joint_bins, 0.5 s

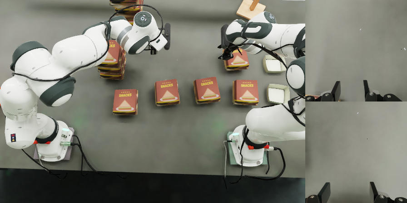R joints -9 0 20 -146 37 149 -109, 463 -384 148, 8 34 -94, 100 -2 8, 64. L joints -80 27 31 -106 -11 145 45, 461 -18 199, 26 -16 -95, -96 -1 -26, 40. Camera -222 -20 1242, 33 1 -94, 3 -100 0

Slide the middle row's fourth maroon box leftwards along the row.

115 133 113 133 121 119 106 183 135 163 120 163 122 129 122 112
